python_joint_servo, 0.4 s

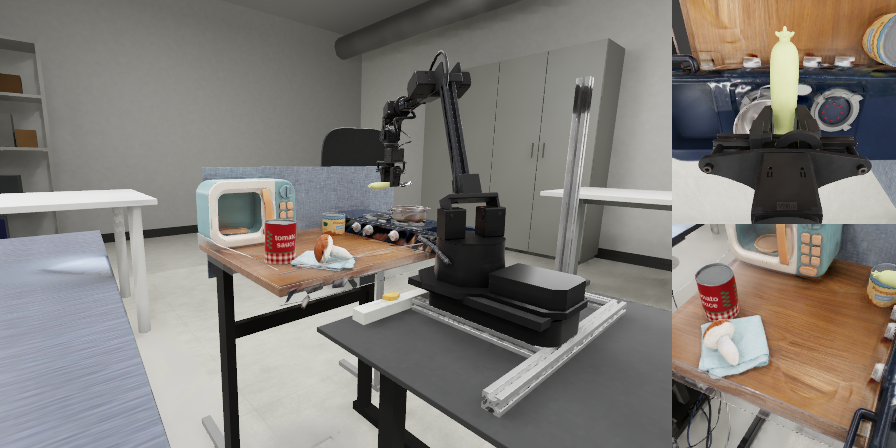R joints -27 22 -16 1 83 62, 352 -171 152, 1 -1 -100, 100 3 1, 21. Camera -323 506 208, 79 -59 -17, -60 -80 1
arm.servo_j([-0.469, 0.383, -0.278, 0.026, 1.445, 1.085])
arm.gripper.move(0.021)

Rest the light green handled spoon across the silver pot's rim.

arm.servo_j([-0.622, 0.463, -0.291, 0.029, 1.385, 0.878])
arm.gripper.move(0.000)
